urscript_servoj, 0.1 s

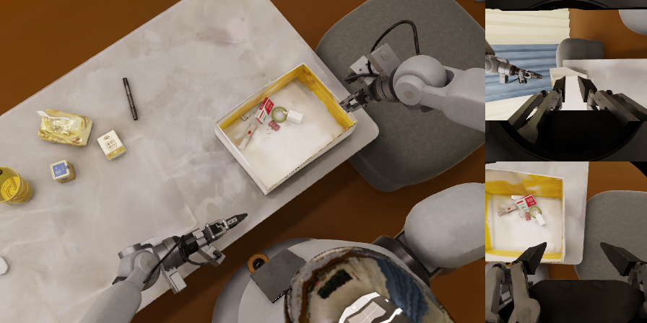R joints 16 -14 -74 122 96 -41 21, 329 -445 181, 36 -3 -93, 5 -100 5, 98. L joints 19 -40 69 -92 71 -29 -32, 252 -31 96, -13 -95 -29, 4 29 -96, 26. Camera 123 64 1300, 20 -15 -97, -60 -80 0
servoj([0.2708, -0.2528, -1.2948, 2.1262, 1.6809, -0.7197, 0.3670]) # right
rq_move(0) # right
servoj([0.3278, -0.6948, 1.2038, -1.6107, 1.2316, -0.5085, -0.5540]) # left
rq_move(188) # left

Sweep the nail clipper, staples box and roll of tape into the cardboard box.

servoj([0.2312, -0.2672, -1.2559, 2.1323, 1.6759, -0.7211, 0.3614]) # right
rq_move(187) # left
